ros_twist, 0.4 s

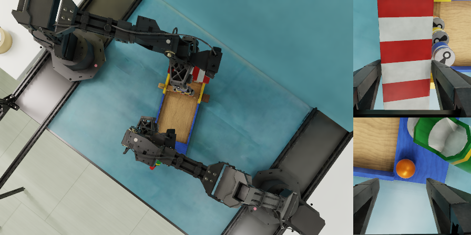R -90 31 94, 12 -23 -97, -87 -49 0, 45. L 168 60 204, 8 -29 -95, -94 -35 2, 45. Camera -27 -23 1068, 5 3 -100, 59 -81 0

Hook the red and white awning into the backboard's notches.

right_twist: {linear: {x: 0.000, y: 0.000, z: 0.000}, angular: {x: 0.00, y: 0.00, z: 0.00}}
right_gripper: {position: 0.046}
left_twist: {linear: {x: -0.011, y: -0.001, z: -0.015}, angular: {x: -0.21, y: -0.06, z: 0.00}}
left_gripper: {position: 0.000}
